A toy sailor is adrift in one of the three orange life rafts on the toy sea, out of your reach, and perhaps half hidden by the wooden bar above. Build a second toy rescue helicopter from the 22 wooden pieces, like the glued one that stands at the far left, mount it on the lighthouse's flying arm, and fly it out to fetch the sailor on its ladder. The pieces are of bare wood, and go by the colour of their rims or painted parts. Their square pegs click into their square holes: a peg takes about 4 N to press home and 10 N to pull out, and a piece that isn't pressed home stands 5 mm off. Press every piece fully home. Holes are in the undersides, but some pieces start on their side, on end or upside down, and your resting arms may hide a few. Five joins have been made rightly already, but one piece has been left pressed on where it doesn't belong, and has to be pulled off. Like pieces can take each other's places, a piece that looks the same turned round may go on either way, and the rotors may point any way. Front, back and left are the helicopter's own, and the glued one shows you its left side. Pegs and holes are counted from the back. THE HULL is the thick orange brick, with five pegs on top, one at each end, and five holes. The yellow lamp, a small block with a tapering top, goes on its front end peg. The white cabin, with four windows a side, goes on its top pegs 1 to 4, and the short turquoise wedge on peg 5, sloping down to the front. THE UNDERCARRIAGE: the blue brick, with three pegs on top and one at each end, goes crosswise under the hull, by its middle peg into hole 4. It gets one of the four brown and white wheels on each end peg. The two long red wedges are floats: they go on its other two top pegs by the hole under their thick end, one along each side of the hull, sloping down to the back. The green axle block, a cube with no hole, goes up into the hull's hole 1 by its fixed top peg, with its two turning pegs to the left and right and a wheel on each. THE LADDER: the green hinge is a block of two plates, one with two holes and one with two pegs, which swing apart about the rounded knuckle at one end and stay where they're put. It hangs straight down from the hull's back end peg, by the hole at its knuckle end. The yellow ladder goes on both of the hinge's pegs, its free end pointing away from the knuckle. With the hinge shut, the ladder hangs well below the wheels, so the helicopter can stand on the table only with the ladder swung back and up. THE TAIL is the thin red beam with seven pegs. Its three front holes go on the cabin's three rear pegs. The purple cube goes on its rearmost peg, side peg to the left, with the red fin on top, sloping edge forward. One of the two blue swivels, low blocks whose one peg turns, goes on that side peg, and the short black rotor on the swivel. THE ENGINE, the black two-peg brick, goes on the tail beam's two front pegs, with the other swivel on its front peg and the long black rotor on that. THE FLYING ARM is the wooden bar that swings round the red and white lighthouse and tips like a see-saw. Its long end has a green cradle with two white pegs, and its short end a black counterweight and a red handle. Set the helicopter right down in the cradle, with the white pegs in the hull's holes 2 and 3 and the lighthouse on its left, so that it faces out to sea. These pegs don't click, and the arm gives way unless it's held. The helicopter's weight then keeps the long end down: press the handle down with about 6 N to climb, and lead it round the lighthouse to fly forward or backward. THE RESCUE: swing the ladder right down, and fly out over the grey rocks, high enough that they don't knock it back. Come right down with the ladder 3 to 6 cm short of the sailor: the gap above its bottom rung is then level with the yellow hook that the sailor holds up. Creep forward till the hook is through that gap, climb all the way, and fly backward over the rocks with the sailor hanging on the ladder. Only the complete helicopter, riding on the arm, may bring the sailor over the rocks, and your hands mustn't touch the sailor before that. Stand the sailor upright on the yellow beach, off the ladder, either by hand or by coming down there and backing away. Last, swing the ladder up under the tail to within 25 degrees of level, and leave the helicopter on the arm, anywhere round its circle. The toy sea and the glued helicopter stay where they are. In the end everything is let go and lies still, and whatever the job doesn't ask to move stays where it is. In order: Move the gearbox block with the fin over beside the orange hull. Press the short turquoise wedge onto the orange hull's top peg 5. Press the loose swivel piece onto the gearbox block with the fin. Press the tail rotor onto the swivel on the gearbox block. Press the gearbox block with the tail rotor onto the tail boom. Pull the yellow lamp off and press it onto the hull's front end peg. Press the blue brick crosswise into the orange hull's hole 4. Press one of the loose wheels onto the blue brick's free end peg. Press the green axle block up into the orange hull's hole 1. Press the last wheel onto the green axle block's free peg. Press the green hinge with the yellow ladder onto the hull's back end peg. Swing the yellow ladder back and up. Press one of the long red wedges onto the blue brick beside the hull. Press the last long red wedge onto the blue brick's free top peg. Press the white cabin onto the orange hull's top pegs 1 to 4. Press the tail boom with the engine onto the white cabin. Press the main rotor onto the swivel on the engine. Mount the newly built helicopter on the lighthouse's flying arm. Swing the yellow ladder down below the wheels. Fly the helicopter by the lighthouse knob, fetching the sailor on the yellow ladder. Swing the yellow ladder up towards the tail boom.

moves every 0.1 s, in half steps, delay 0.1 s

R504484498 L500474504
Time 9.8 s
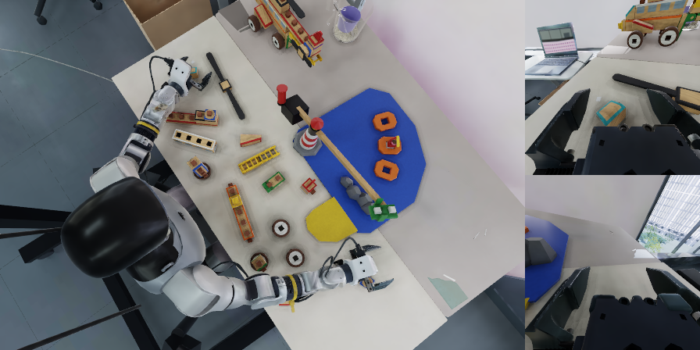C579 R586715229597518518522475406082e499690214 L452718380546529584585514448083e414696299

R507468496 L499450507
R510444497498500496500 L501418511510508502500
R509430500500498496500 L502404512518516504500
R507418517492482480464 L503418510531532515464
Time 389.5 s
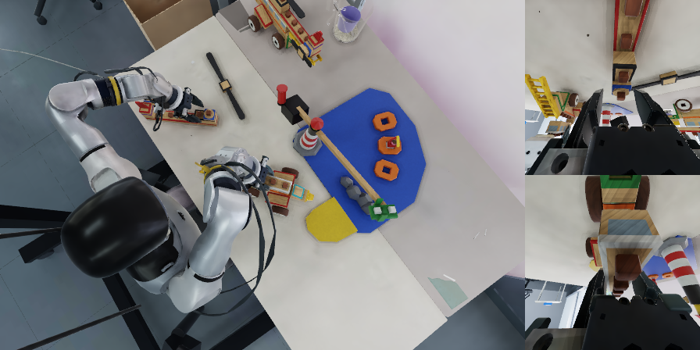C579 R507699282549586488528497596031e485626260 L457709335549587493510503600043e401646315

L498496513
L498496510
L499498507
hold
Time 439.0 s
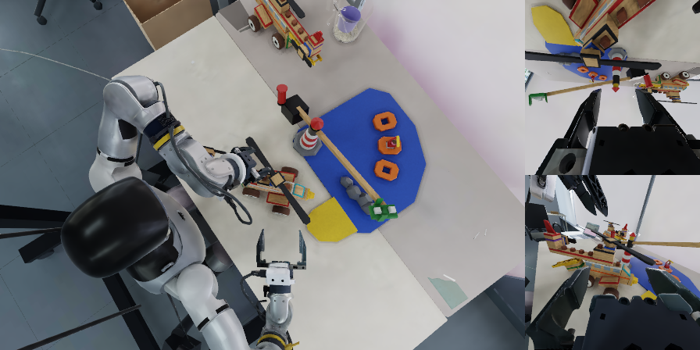C579 R511681253508506599599488492081e500646191 L500665295558574535441507580049e441622308

R465518528514514509500e523536513 L493486585515520467500
R461518537515514508500e521546514 L494498591514522466500
R470508545517516502500 L496506590514524463500
R465506559520512499500 L496520588513522464500
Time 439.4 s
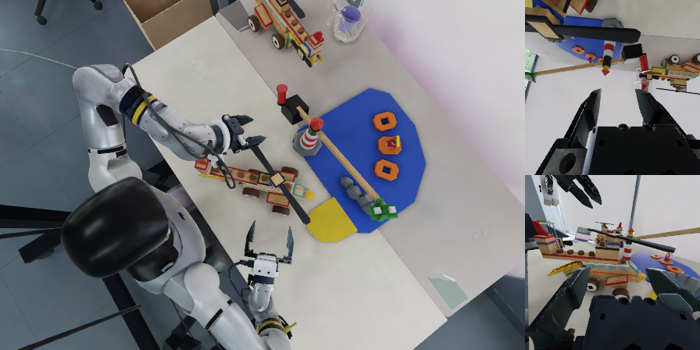C579 R506686259519499598598495481081e505654195 L498664312575557533450516585049e424628316

R467522549513516502500 L499528580511522465500
R475520547508514503500 L504542572506522465500
R485514549507512501500 L508548571505522461500
R497506549505508502500 L510556570502520461500
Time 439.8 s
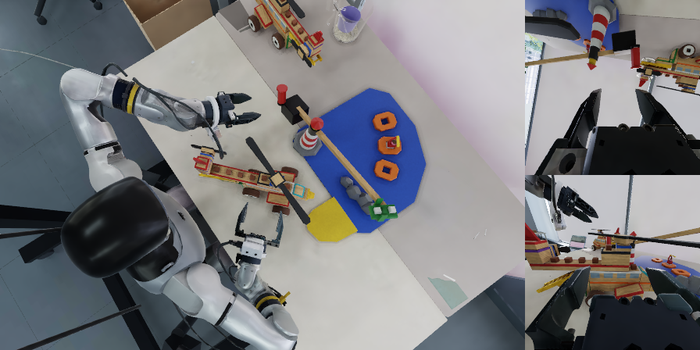C579 R502690268528493596596498472081e509663201 L497674327587542525463524590049e415639320

R504504550 L509560565501518459500
R509500529 L512556557500514462500
R502500512 L513550550500512466500
L526528541502506474500
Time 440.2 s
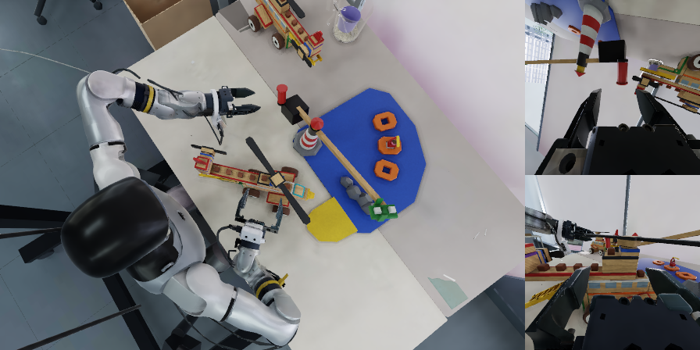C579 R503690274531492595595499469081e511667206 L498688336596525515477532592049e419648323

R496498500 L538514534501502481500e538546507
R493498499 L545498526502500487500e533532503
R494498501 L550488519503500489500
R496498500 L535486506501502493500
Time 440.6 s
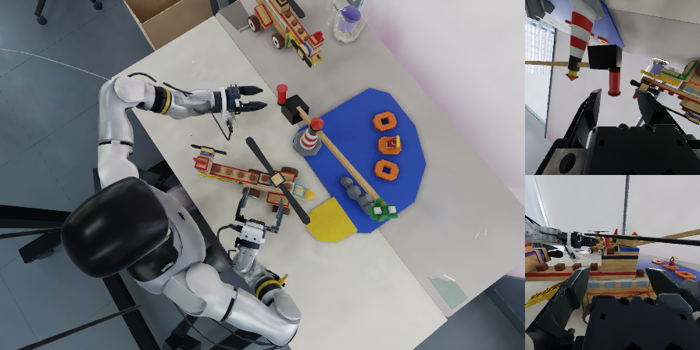C579 R503690274531492595595500469081e511667206 L505692340597519514480533592049e425655324

L514488506
L504488503
L504490500
L504490500
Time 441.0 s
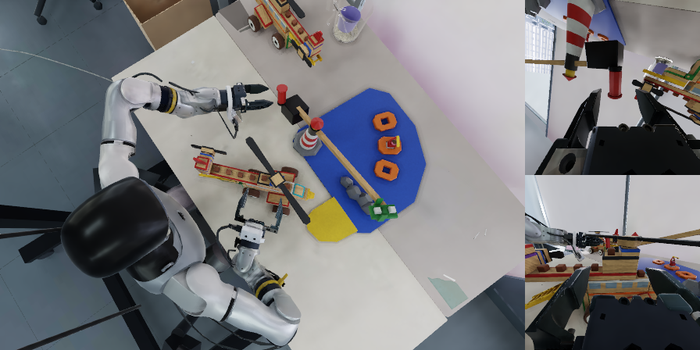C579 R502690274531492595595500469081e511667206 L507692341597518514481534592049e428656324

L504490500
L504492498
L502494499
L502496499
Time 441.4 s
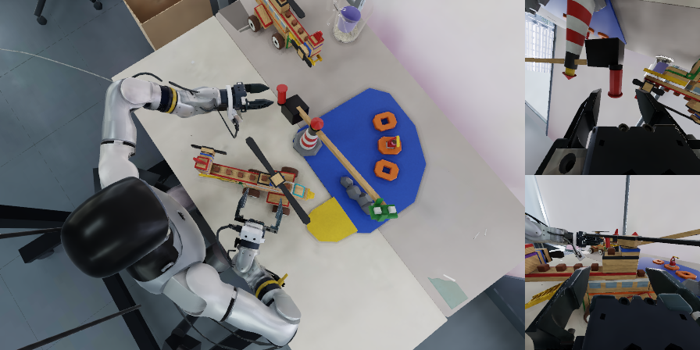C579 R502690274531492595595500469081e511667206 L507691341598517514481534592049e428655324

L502496499
hold
hold
hold
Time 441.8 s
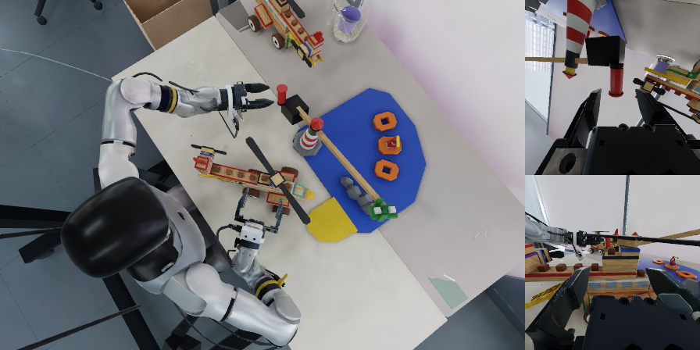C579 R502690274531492595595500469081e511666206 L507690341598517514481534592049e429656324

hold
R509498504496494502500 L516502501
R515496508495488503500 L530504502
R519498519497492504500 L540506508
R515502528 L539504514499498498500
R509502525 L527502513
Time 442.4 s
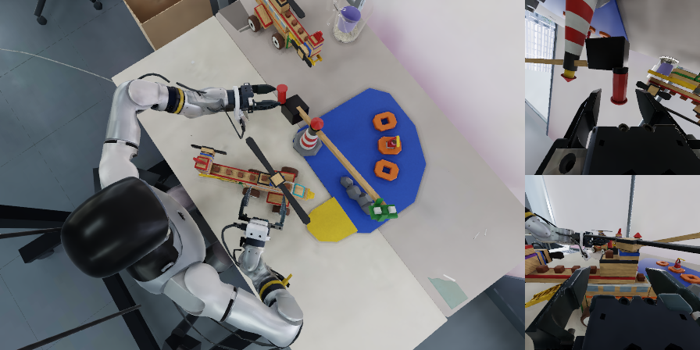C579 R504689278525494597597500475081e512664207 L513692340598517512482535592049e432657323

R509500522 L520502512
R509500522 L516504510
R509498525 L516506505
R508496520 L513504507
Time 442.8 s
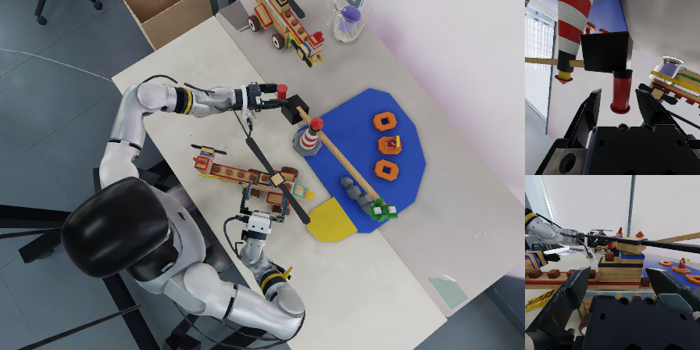C579 R505690281525495597597501475081e513665210 L517692341598516513482535592049e436659323

R509496518 L507502505
R509496518 L502502504
R508496519
R508496519
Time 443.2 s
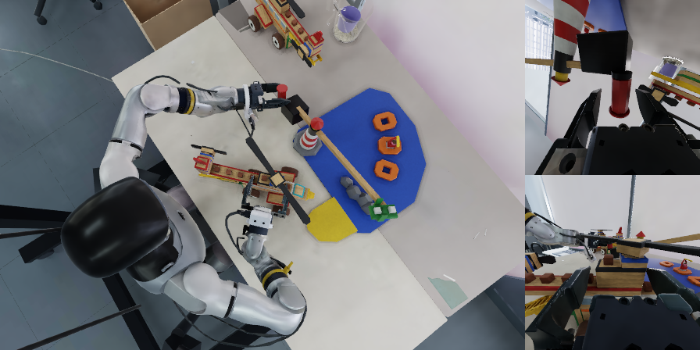C579 R506690284525495597597501475081e513665212 L518692342598516513482535592049e437659322

R506496515
R505496509
R505496504
R505496504
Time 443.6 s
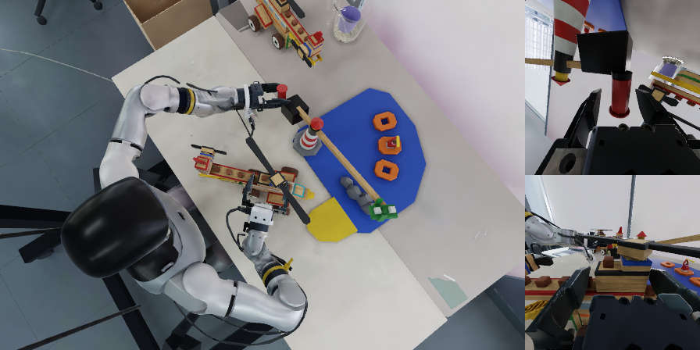C579 R506690285525495597597501475081e513665213 L518692342598516513482535592049e437659322

R505496504
R505496504
R504496503
hold
hold
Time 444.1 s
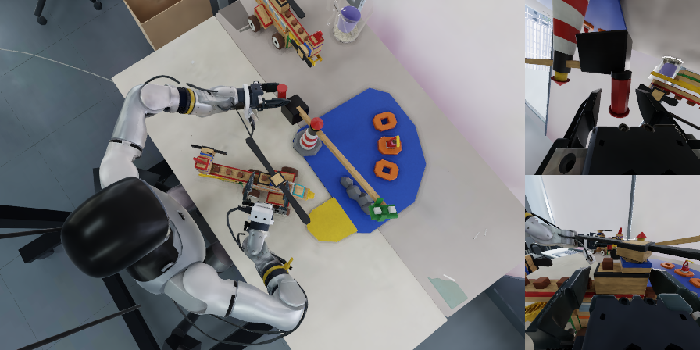C579 R507689286525494597597500475081e513665213 L518692342598516513482535592049e437659322

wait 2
R500500500500500500460 L500502500500500500460
R500500500500500500460 L500502500500500500460
R500500500500500500462 L498502501500500500465
R498500501500500500467 L499502503500498500478
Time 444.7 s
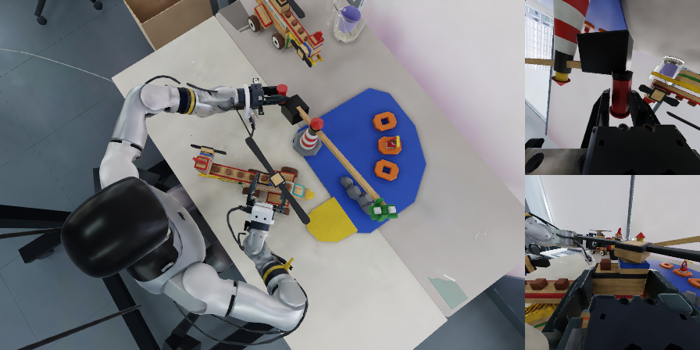C579 R507689286526494596597500474063e513665213 L518692342598516513482535592023e437659322

R498500501500500500467 L499502503500498500478
R498500501500500500467 L499502503500498500478
hold
hold
hold
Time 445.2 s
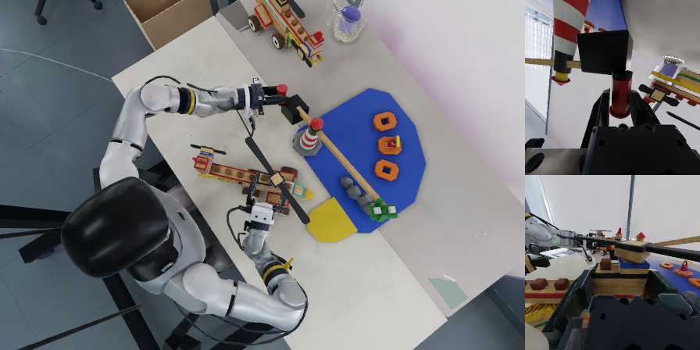C579 R507689286526494596597500474063e513665213 L518692342598516513482535592023e437659322

hold
R500494500 L498498501
R500490500 L498492501
R501482497 L501484502505498502490
R503476496 L503476505514498504490
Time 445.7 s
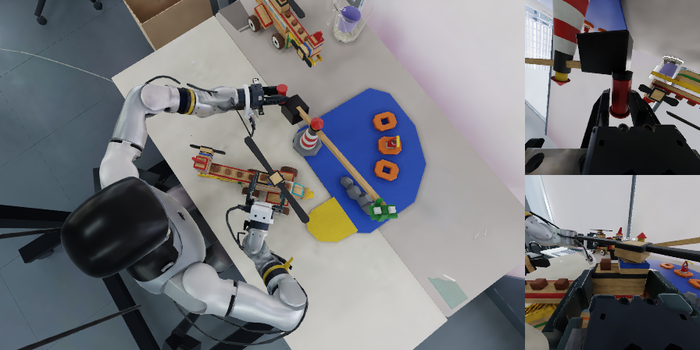C579 R507689286526496597597499474063e514664213 L518692342598517514481535592023e437659322

R501466497 L507466510525496505490
R498458501506498503490 L511456512533494503490
R496456502506498503490 L514450513539492502490
R496460502506498503490 L515448512540492499490
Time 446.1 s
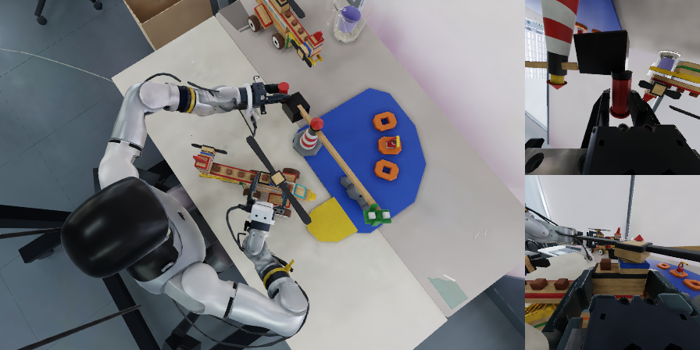C579 R507685285527497596596498473063e514661211 L519689343596520520476522594023e438656322

R498470501506498503490 L514454509535494497490
R498478501506498503490 L510458506529496496490
R498482501506498503490 L507460505524498494490
R500482500508500503490 L506464503520498494490
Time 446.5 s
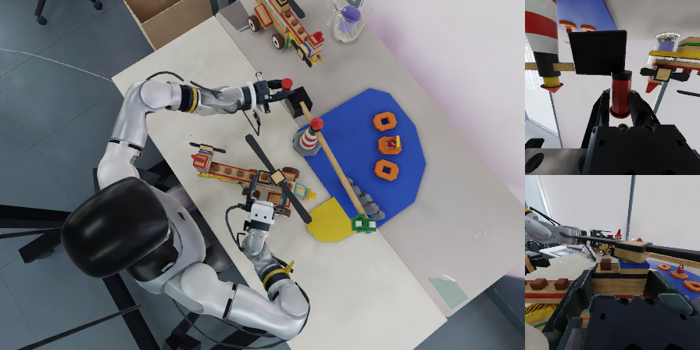C579 R507684285526499597597499474063e514659211 L521685344595517526472507596023e440654322

R501482502508500503490 L506468503515498494490
R498482501507500501490 L505470504511500494490
R498482501507498501490 L504472503509500495490
R498486501507498501490 L504472503509502495490
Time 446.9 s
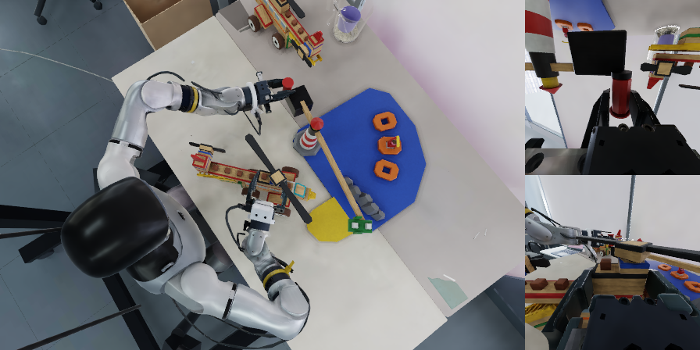C579 R507683285526497597597500474063e514659211 L521684344595516528471504596023e440653322

R500490500 L504474503509502495490
R501496502 L504474503508502494490
L503478505506500495490
L503480505504500495490
